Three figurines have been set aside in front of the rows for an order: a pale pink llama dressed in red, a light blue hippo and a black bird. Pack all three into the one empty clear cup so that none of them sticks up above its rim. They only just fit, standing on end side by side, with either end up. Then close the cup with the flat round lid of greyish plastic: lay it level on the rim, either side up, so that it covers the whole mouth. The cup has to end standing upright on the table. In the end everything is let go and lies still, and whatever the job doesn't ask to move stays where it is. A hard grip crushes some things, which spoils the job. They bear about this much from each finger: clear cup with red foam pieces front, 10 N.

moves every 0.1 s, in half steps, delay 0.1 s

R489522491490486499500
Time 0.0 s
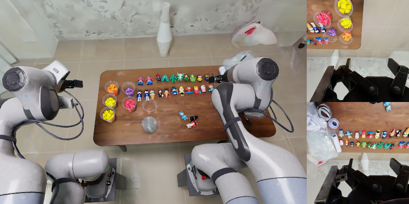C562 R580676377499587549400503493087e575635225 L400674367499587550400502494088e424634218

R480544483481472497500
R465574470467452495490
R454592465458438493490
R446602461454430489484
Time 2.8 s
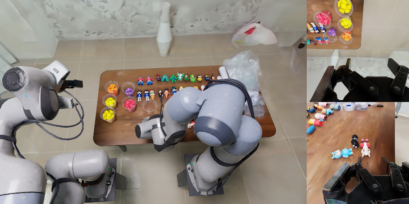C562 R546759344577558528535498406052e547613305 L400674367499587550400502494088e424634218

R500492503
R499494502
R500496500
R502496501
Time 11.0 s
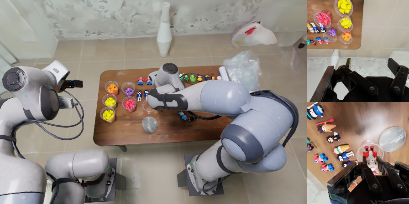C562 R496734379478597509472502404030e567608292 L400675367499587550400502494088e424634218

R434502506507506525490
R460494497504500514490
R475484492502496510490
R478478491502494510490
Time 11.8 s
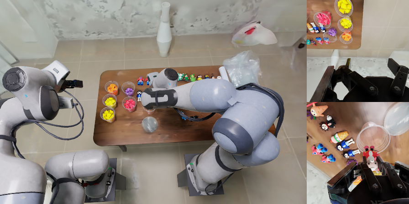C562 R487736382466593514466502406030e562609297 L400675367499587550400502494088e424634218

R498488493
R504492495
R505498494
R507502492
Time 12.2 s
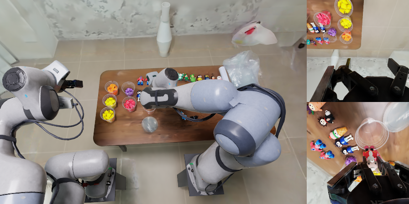C562 R485734382464592515467502406030e563608296 L400675367499587550400502494088e424634218

R505504491
R504504493
R504502495
hold
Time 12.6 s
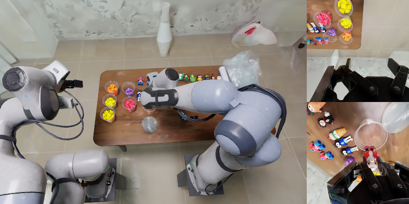C562 R486735381464592514467502406030e563608296 L400675367499587550400502494088e424634218

hold
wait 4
R504514498
R508528494
R510546495
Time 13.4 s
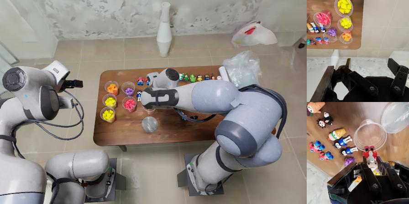C562 R486735380464592514467501406030e563608296 L400675367499587550400502494088e424634218

R508560499
R505566504
R502572510505500494490
R501572514504500493490
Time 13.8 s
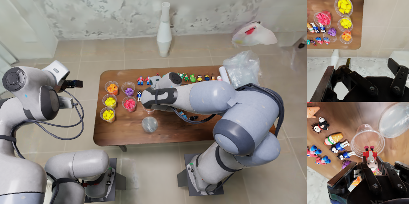C562 R488741377462592512468499405030e562609297 L400675367499587550400502494088e424634218

R500570516504500493490
R497566519504502495490
R493560520504502495490
R490552520504502495490
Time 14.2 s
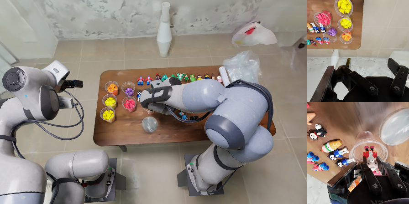C562 R490749377463592512468499405030e557610301 L400675367499587550400502494088e424634218

R490546520504502495490
R490534520504502495490
R491526519504502495490
R491520519504502495490
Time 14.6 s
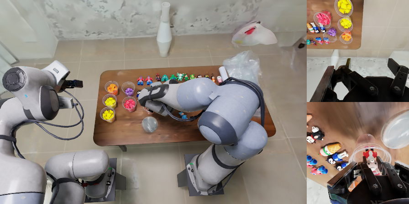C562 R490753377463592512468500405030e553611304 L400675367499587550400502494088e424634218

R493516517504502495490
R493516517504502495490
R494516516
R494516513503502497514
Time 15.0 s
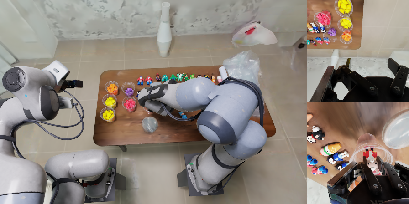C562 R489753378463592513468501405030e552612305 L400675367499587550400502494088e424634218

R496514510500502497509
R499510507501500498509
R500504506500500500505
hold
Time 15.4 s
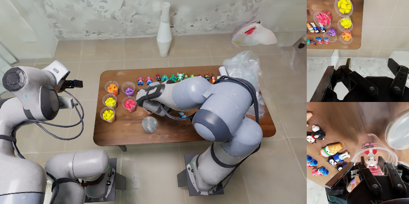C562 R488756379465593514467502406039e550613307 L400675367499587550400502494088e424634218

R503494500
R503494500
R503494497
R503494497
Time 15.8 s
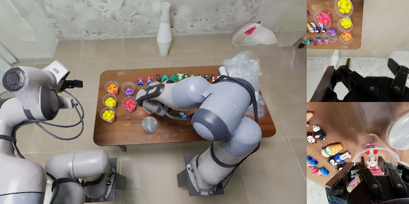C562 R489756380465593514467502406039e549613308 L400675367499587550400502494088e424634218

R501494496
R500494494
R500494494
R500494494
R501494496
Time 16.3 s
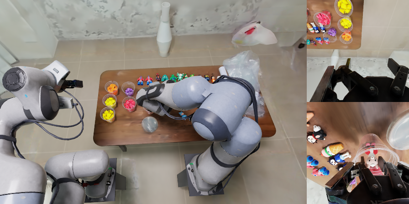C562 R489756380465592514467502406039e550613308 L400675367499587550400502494088e424634218

R501496496
R502498494
R502500494
R504502495
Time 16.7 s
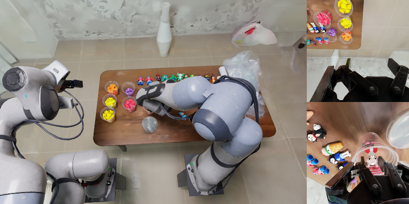C562 R488755380464592514467502406039e550613307 L400675367499587550400502494088e424634218

R504502495
hold
hold
hold
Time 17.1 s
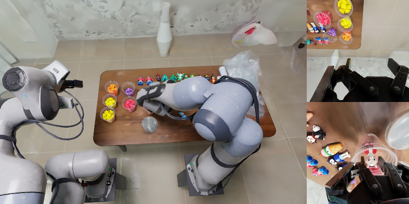C562 R489755379464592514467502405039e551613307 L400675367499587550400502494088e424634218

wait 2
R500486500
R502472501
R503450500
R504434498
R510424495
R511422494498504499500
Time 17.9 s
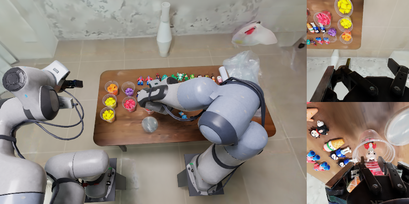C562 R488749380464592514469502405039e555611303 L400675367499587550400502494088e424634218

R519432493497508492500
R525444496495510488500
R537456498492516479500
R544464501490520472500
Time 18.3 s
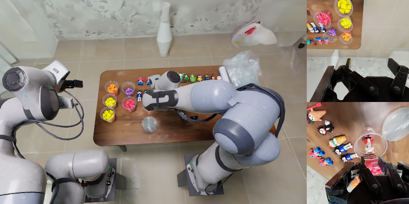C562 R491739379468594513467502405039e563608296 L400675367499587550400502494088e424634218

R565476504482528457500
R579482510475536444500
R588490518469542435506
R588498530466544433506
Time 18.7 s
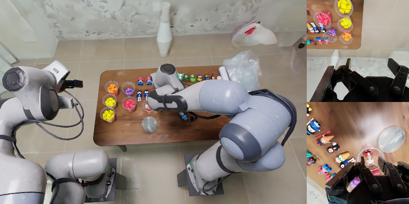C562 R503735376491600503456499410039e566608293 L400675367499587550400502494088e424634218

R584518534460544433507
R581540542456542432500
R578568545450540432500
R577586549447540433500
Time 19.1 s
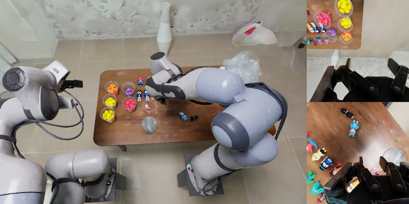C562 R520733374523595479438498422046e562610301 L400675367499587550400502494088e424634218

R578604550445538436500
R580612552443536437500
R568608549451530444500
R558600549460524452500
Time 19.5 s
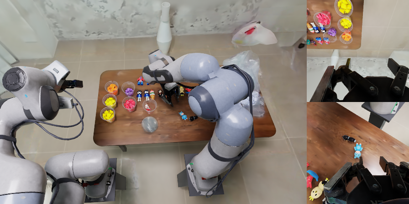C562 R534743375540574446423494436046e551621326 L400675367499587550400502494088e424634218

R531574543477514466500
R511548536491506476500
R498524530502502483500
R494510524506500487500
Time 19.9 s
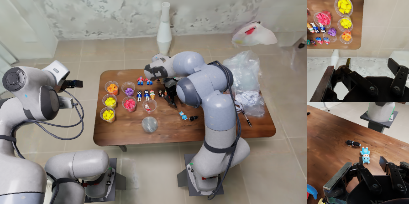C562 R541753378544557431418494443046e546635343 L400675367499587550400502494088e424634218

R496506520508500488500
R495512517508498488500
R499514513505498491500
R499516507504496493500
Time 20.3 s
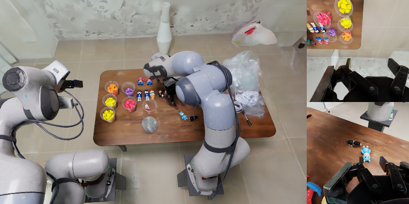C562 R540752380545558431417498444046e545636343 L400675367499587550400502494088e424634218

R500516506
R500514506
R500510506
R502504504
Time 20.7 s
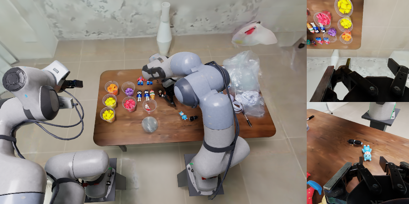C562 R540754380547557433418501443046e544638344 L400675367499587550400502494088e424634218

R502500504
hold
hold
hold
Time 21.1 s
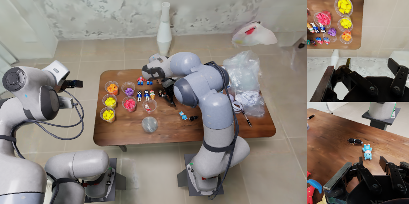C562 R540754381548557433418501443046e544638344 L400675367499587550400502494088e424634218

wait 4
R509514484
R515528471
R527546454
R536556438
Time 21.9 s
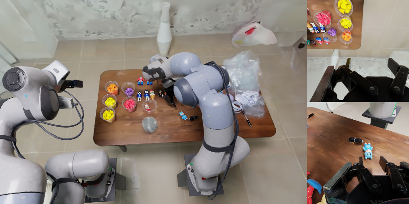C562 R540757380547557433418501443046e544638344 L400675367499587550400502494088e424634218

R538550438
R537538442
R531524453
R526514461
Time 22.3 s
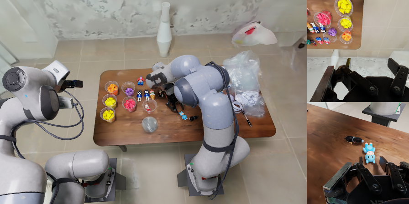C562 R545766372547557433418500443046e544638344 L400675367499587550400502494088e424634218

R517504475
R512500484
R506498490
R507498492
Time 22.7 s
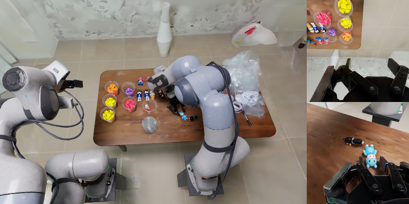C562 R547768369547557433418500442046e545637344 L400675367499587550400502494088e424634218

R507500492
R507502492
R507500492
R507500492
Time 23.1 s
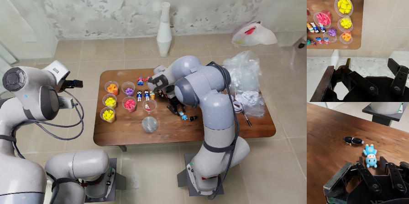C562 R547768369547557433418500442046e545637344 L400675367499587550400502494088e424634218

R507498492
R507498492
R507498492
R504498493
R502498494500502500460
R500496497500502500460
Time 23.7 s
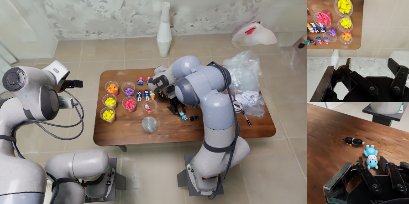C562 R548768369547557433418500443046e545637344 L400675367499587550400502494088e424634218

R498498499500500500460
R496498499500500500471
R496500499500500500474
R498500499500500500474
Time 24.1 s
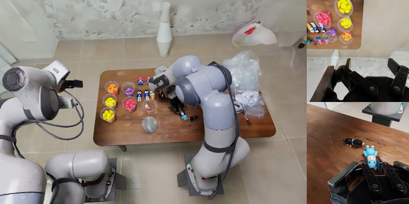C562 R548768369547557433418500443026e545637343 L400675367499587550400502494088e424634218

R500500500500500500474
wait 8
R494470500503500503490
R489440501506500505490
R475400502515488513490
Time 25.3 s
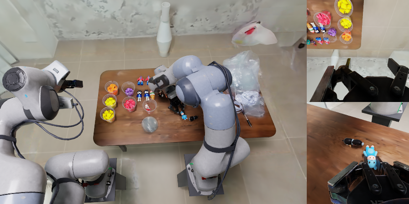C562 R547767369547558433418501443026e546635342 L400675367499587550400502494088e424634218

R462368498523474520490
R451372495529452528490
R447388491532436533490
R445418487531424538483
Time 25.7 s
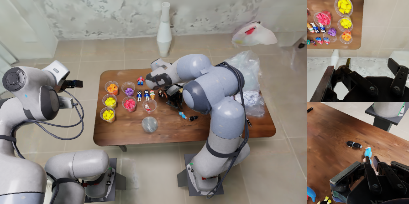C562 R541751372549569447426501433010e550624330 L400675367499587550400502494088e424634218

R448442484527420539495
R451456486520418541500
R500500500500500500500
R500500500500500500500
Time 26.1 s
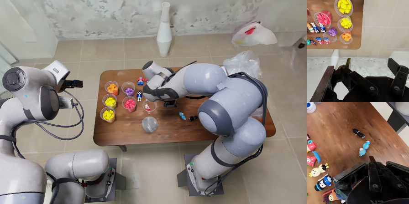C562 R533741370548584477453502412000e556612310 L400675367499587550400502494088e424634218

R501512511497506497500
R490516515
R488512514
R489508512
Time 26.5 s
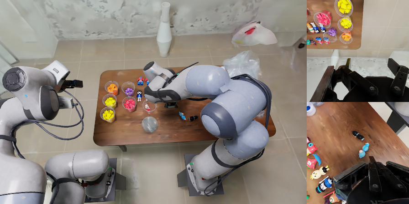C562 R534741370548584477451504413000e557611307 L400675367499587550400502494088e424634218

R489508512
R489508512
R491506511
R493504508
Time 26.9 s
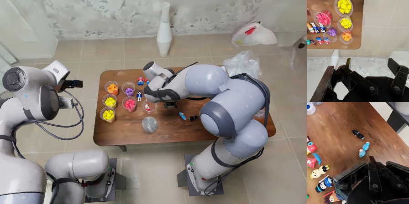C562 R534742370548584476451503413000e557612309 L400675367499587550400502494088e424634218

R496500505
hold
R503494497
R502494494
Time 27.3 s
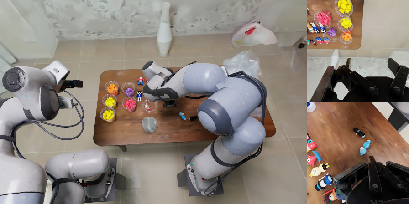C562 R533743372548584476452502412000e556613311 L400675367499587550400502494088e424634218

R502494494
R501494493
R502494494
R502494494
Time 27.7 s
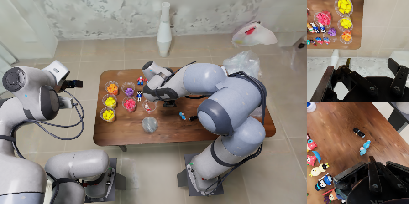C562 R533743372549584476452502412000e556613311 L400675367499587550400502494088e424634218

R503494497
R501496498
R500496497
R500496497
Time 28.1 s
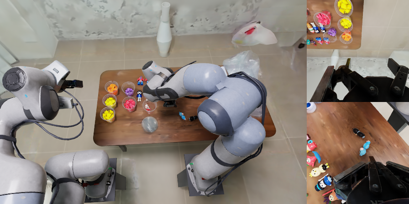C562 R533743371549584476452502412000e556613310 L400675367499587550400502494088e424634218

hold
hold
R501502496
R501502496
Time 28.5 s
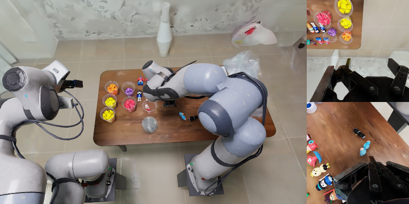C562 R533742372549584476452503412000e556612310 L400675367499587550400502494088e424634218

R501504496
R505514504492512493514
R508526512488524487509
R510544528479542476524
R507564546472558468511
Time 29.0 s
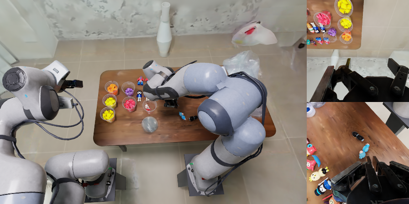C562 R535742370550581471448501414011e555614313 L400675367499587550400502494088e424634218

R505582561467566465529
R503596569461570466516
R501592565464562471523
R501582559467554477510
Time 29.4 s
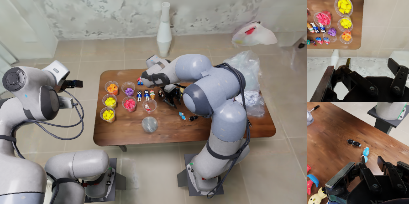C562 R538748375549567444426499433037e548625331 L400675367499587550400502494088e424634218

R494560543479536484508
R488536529491522489500
R484518518498512493500
R484504510501508496500
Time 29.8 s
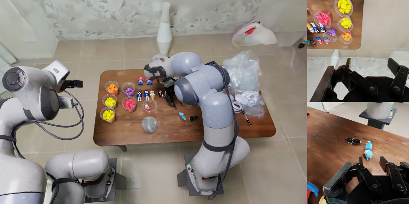C562 R540756380543556430416497446047e545639346 L400675367499587550400502494088e424634218

R486502504501508496500
R489506504501508496500
R493510502500506497500
R496512502
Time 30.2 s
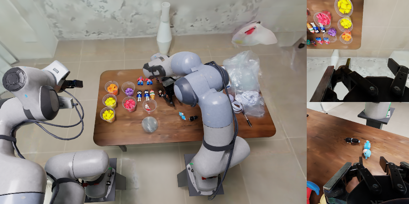C562 R538755381543556429415499448047e544640346 L400675367499587550400502494088e424634218

R499512502
R502510501
R502506501
hold
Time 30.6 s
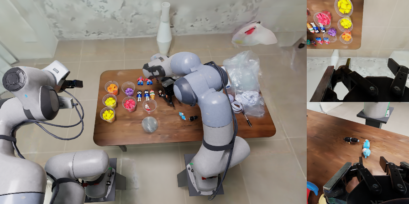C562 R538757381542556428414499449047e544641347 L400675367499587550400502494088e424634218

hold
hold
hold
hold
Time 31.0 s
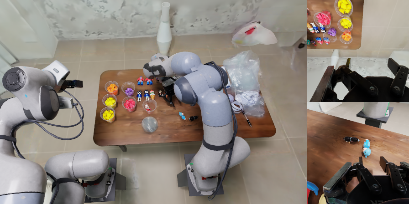C562 R538757381542555428414499449047e545642348 L400675367499587550400502494088e424634218

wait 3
R512510484
R519522469
R534538450
R543550436
R543548436
R542538441507500501500
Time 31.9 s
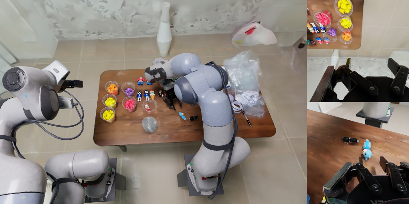C562 R541763375542554427414498449047e545642347 L400675367499587550400502494088e424634218

R534526452507498501500
R529516464507498501500
R523508477507498501500
R516506488507498501500
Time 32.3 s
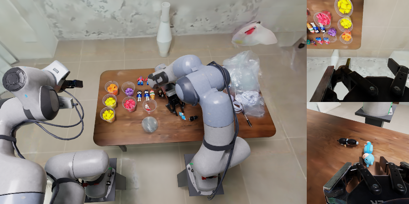C562 R544767368541554426413498450047e546640347 L400675367499587550400502494088e424634218

R514504493507498501500
R514504496507496501500
R513506498507496501500
R513506498506496500500
